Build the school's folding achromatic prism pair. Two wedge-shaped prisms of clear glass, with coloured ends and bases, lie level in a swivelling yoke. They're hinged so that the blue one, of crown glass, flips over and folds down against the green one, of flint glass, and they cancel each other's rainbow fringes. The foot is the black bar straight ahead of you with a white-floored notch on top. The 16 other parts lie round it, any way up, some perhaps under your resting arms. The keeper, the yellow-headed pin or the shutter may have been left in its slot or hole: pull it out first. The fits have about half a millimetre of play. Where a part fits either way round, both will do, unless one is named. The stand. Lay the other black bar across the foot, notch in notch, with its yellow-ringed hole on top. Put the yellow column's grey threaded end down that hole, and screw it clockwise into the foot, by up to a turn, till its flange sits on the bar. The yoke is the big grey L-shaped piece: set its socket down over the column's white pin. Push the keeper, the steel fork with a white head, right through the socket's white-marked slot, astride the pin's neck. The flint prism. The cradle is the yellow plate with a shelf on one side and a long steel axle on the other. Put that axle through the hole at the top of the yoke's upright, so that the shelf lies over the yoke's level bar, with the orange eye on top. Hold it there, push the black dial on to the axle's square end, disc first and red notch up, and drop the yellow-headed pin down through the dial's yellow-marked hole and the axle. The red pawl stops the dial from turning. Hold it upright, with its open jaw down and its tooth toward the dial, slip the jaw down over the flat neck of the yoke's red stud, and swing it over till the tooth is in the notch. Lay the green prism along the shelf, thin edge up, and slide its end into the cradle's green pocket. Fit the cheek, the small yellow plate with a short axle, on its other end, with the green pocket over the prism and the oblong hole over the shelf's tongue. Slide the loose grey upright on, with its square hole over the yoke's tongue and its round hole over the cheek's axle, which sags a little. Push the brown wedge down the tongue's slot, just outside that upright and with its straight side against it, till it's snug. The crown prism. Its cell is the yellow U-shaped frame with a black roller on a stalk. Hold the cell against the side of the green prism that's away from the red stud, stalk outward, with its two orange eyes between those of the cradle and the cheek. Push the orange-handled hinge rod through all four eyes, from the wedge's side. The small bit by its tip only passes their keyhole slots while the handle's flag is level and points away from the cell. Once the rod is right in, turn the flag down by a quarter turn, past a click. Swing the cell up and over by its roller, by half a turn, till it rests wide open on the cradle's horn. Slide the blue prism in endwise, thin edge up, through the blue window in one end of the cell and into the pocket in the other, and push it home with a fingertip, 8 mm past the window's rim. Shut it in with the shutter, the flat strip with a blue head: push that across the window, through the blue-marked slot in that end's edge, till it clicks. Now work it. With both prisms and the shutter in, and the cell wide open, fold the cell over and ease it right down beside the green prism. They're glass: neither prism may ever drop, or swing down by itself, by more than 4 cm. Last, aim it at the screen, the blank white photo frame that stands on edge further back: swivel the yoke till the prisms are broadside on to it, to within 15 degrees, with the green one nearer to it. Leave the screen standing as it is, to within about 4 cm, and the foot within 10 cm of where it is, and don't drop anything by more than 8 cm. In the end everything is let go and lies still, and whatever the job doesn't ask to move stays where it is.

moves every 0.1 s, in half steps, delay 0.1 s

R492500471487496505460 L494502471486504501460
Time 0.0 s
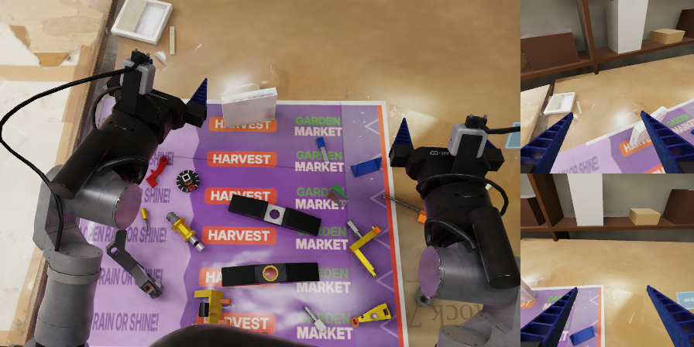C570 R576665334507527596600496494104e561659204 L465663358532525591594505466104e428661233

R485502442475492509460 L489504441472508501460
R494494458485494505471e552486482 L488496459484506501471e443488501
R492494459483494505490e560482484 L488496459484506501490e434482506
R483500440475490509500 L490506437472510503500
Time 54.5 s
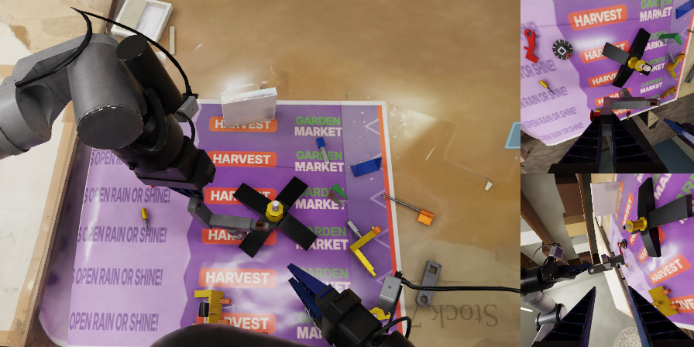C570 R513675271440530574509595469049e603626179 L478671302523597493596476485014e404605282

L572452525510478522490
L557460524510482520490
L544470518507488515490
L531476514505490513490e556454514
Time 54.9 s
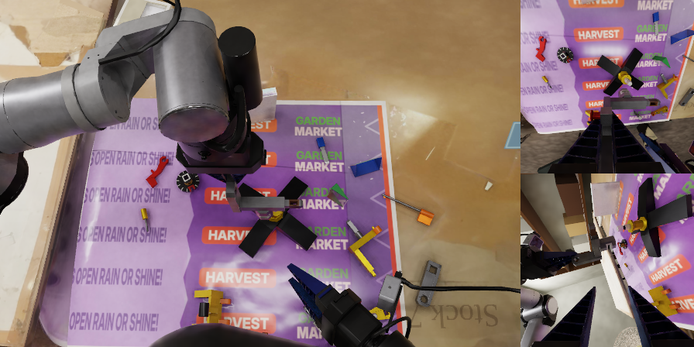C570 R513675271440530574509595469049e603626179 L491663306508600501600492498014e424601291

L527480511504492509490e545450510
L519484513505494507490
L511500506
L505510503
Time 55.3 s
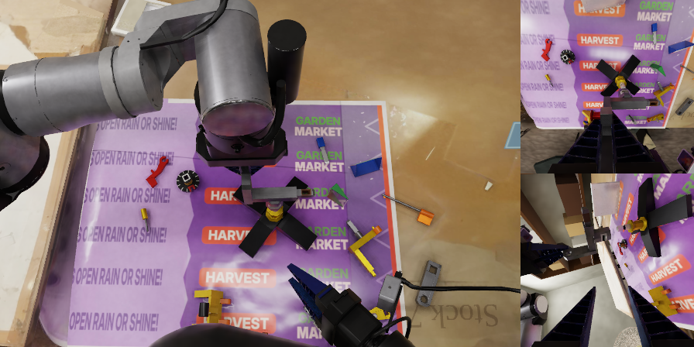C570 R513675271440530574509595469049e603626179 L496660308502600504600498503014e432594293

L503514504500498502490e506482501
L504514501e506478501
L503508506
L503510504500498502490
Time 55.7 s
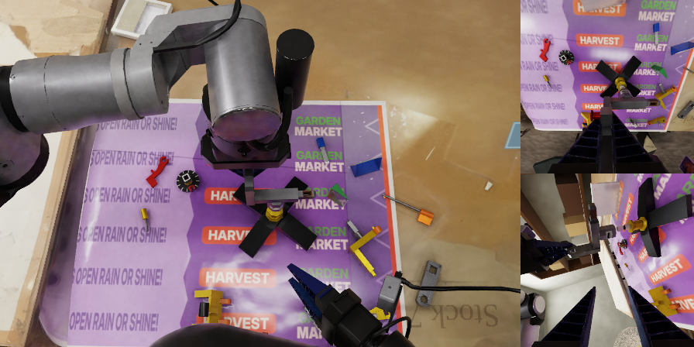C570 R513675271440530574509595469049e603626179 L497663308500600504600499504014e434593293

L504508501
hold
Le502490500
Le500488500
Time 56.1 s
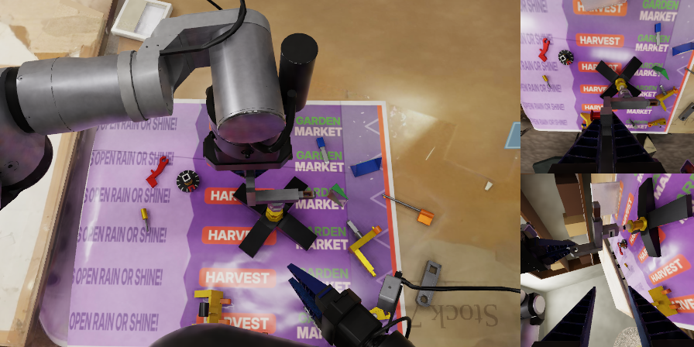C570 R513675271440530574509595469049e603626179 L497665308500600504600500504014e435593293

L499494504
L500496502
L500496502
hold
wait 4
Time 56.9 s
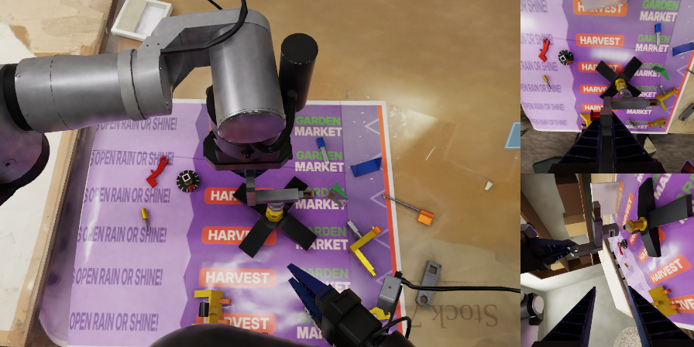C570 R513675271440530574509595469049e603626179 L497664309500600504600500505014e435592293

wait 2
L500506500
L500512500
L500512500
L500514498
L500516500
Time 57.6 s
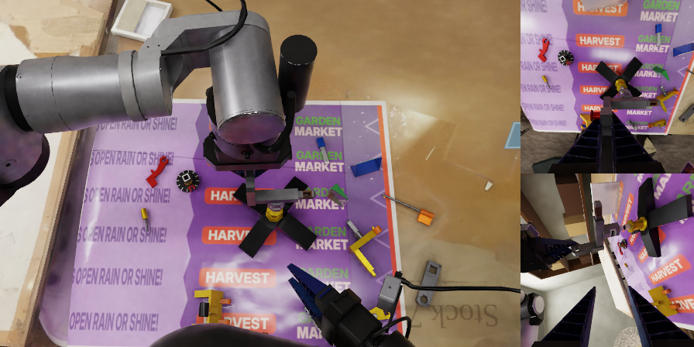C570 R513675271440530574509595469049e603626179 L497665309500600504600500505014e435592293

L500512498
L500512500
L500516500
L500512498e500496500
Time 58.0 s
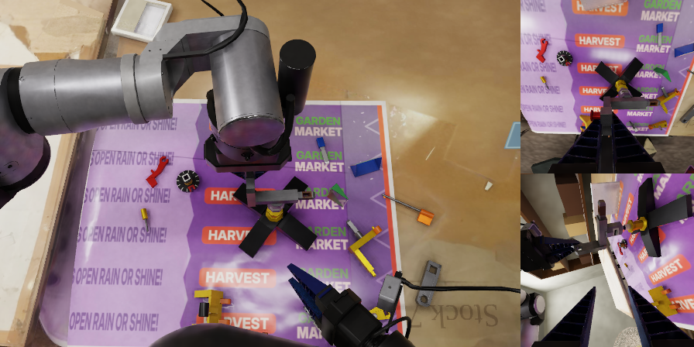C570 R513675271440530574509595469049e603626179 L497668309500600504600500505014e435593293

L500512498e500496500
L500512500
L500512500
L500514498
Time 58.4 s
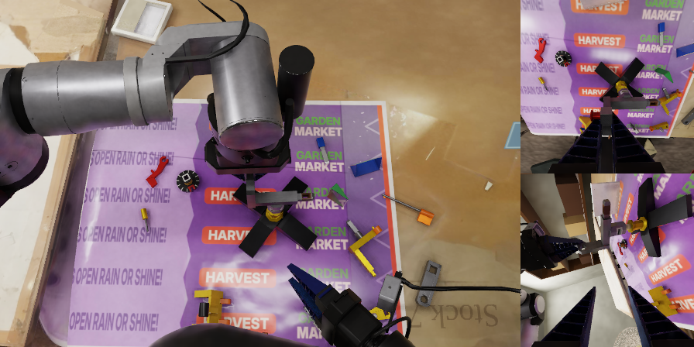C570 R513675271440530574509595469049e603626179 L497670309500600504600500505014e435593293

L502516498
L502512500
L500512500
L500514498
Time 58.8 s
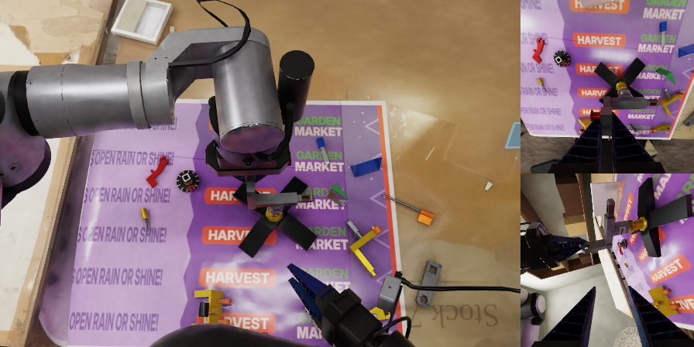C570 R513675271440530574509595469049e603626179 L497672309500600504600500505014e435594293

L500514498
L500512500
L502508500
L500504498
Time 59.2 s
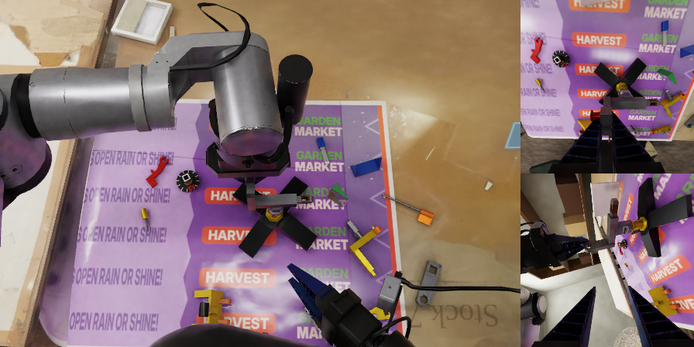C570 R513675271440530574509595469049e603626179 L497673309500600504600500505014e435595293

L500504498
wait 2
L500502500502500500514
L500502500502500500510
L500502500500500500507
hold
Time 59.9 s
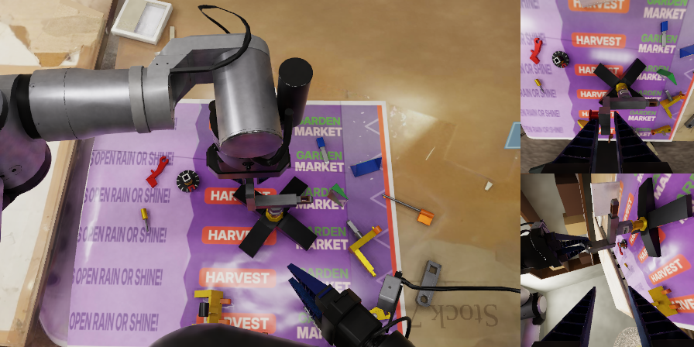C570 R513675271440530574509595469049e603626179 L497673309500600505600500505024e435595293

hold
hold
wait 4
R507500493508498486485 L500486498
R515500483513494473485 L500470498
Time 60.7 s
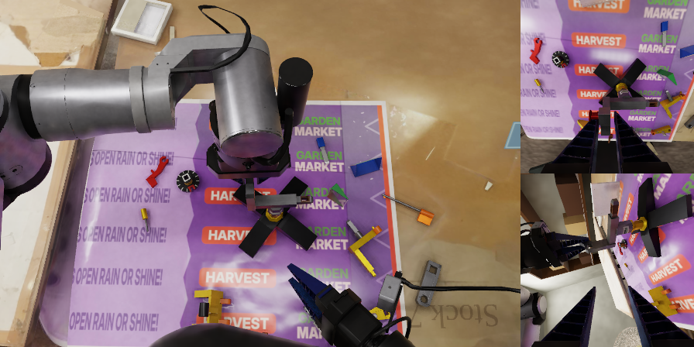C570 R514675271441531574511595470046e603625179 L497673309500600505600500505024e435595293

R514498475514490469492 L498456502502502498500
R514498477516490468500 L498454502
R514498477517490470500 L491462506499508494500
R516498477515490471500 L485468507496514491500
